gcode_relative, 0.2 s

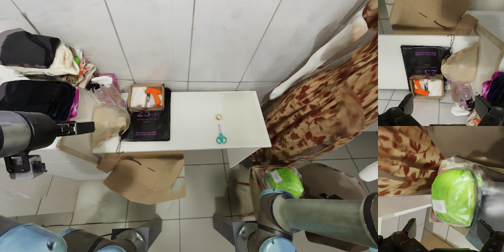R 140 -626 47, 57 12 -81, -79 -17 -58, 87. L 381 327 443, 50 -1 -87, 0 100 -2, 88. Camera 175 33 850, 44 -5 -90, -5 -100 3

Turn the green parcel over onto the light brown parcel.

M2
